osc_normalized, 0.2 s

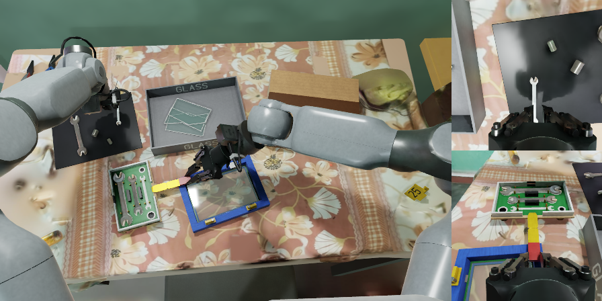R 425 117 39, -16 65 -74, 97 24 0, 20. L 659 341 33, 26 4 -97, -15 99 0, 16. Camera 117 26 916, 41 -1 -91, -4 -100 0

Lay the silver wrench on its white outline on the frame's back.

[0.000, 0.000, 0.000, 0.000, 0.000, 0.000, 1.00, 0.008, -0.025, -0.024, 0.000, 0.000, 0.000, 0.66]
